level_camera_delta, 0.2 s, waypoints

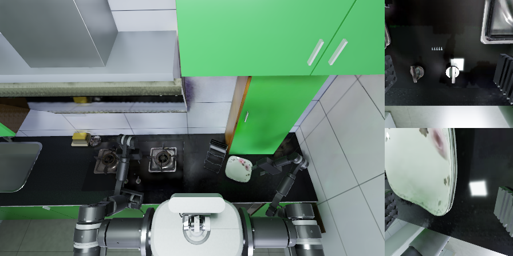R 431 1318 527, -55 83 4, 80 54 -26, 80. L -419 1245 571, -1 100 -3, 100 1 0, 80. Camera 1419, -1 83 56, 100 2 0

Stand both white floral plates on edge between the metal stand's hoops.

R498506500500500502467 L500500500
